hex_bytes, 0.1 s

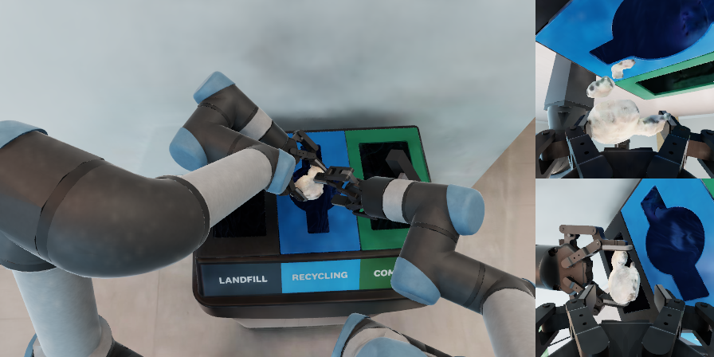R 109 859 391, -67 62 42, 54 79 -31, 66. L 76 889 421, 69 57 -44, 53 0 85, 68. Camera 1007, -2 90 44, 100 2 0

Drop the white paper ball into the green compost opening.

80380284080080080039F800800800800800800AB1
